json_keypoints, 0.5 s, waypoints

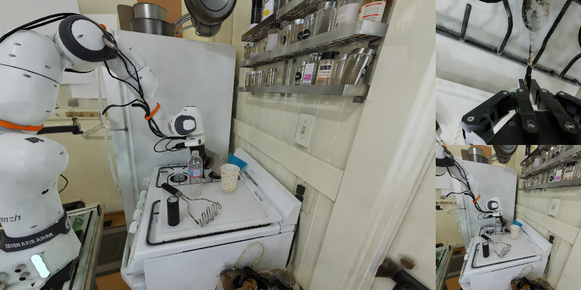R 551 164 80, 8 -19 -98, 99 16 5, 14. Camera 260 -544 507, 45 84 -32, 89 -46 5
{"arm": {"points": [540.5, 186.3, 197.8, 534.0, 160.9, 79.5, 567.4, 166.3, 81.3]}}

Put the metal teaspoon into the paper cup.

{"arm": {"points": [534.3, 181.1, 253.4, 533.6, 149.3, 137.3, 553.6, 152.1, 138.2]}}
